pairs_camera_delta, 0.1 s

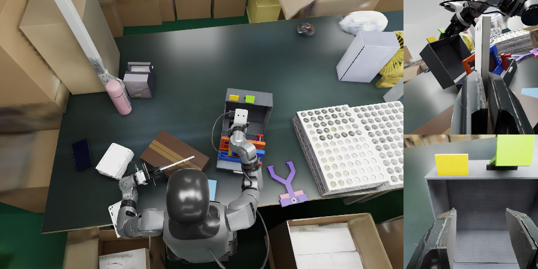R 162 -87 1044, 16 -69 71, 99 13 -9, 45. L -154 142 1011, 92 -38 -10, 37 92 -12, 6. Camera 1120, -2 -47 -88

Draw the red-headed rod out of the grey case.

R: position x=+10 y=+7 z=-11 rotation rx=+2.4 ry=-0.8 rz=-0.2 grip=-1 | L: position x=+0 y=+0 z=+0 grip=-6
